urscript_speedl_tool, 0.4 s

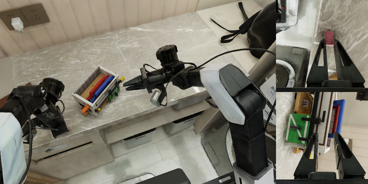R -36 560 364, -95 26 -17, -26 -97 -3, 24. L -278 651 234, -1 100 0, -52 0 86, 14. Camera 675, 0 85 52, 100 0 0

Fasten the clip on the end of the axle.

speedl(in_tool([0.000, 0.000, 0.000, 0.00, 0.00, 0.00]), a=5) # right
rq_move(194) # right
speedl(in_tool([-0.004, 0.000, -0.039, 0.00, 0.00, 0.02]), a=5) # left
rq_move(255) # left
